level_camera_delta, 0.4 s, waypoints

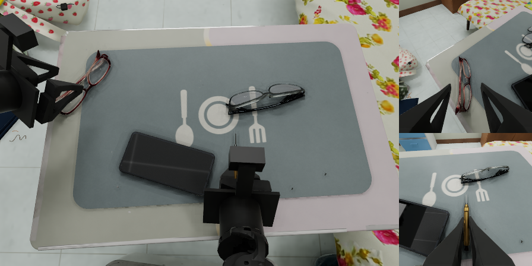R 53 477 80, 3 64 76, 100 1 -5, 11. L -235 433 222, 47 71 52, 77 -4 -64, 59. Camera 494, -2 96 29, 100 2 0

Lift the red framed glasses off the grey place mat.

R504498505500500500514 L499501500500500500501
